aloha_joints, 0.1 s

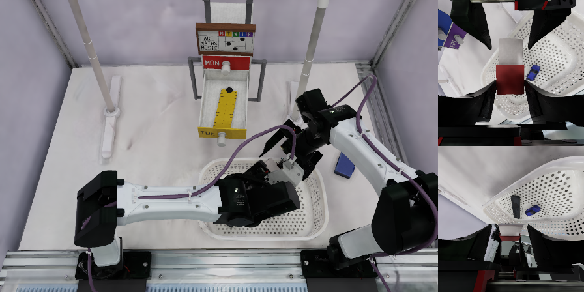R joints 17 82 63 -57 -21 61, 235 -141 147, 11 40 -91, -64 -67 -38, 86. L joints -82 101 81 -38 -41 -16, 164 -80 159, 70 -30 -65, -64 -67 -38, 63. Camera -175 0 944, 51 2 -86, 0 -100 -2
[-1.424, 1.770, 1.417, -0.659, -0.710, -0.281, 0.70, 0.302, 1.431, 1.106, -0.996, -0.358, 1.060, 0.96]

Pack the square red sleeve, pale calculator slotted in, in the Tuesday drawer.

[-1.424, 1.770, 1.417, -0.659, -0.710, -0.281, 0.24, 0.302, 1.431, 1.106, -0.996, -0.358, 1.060, 0.97]
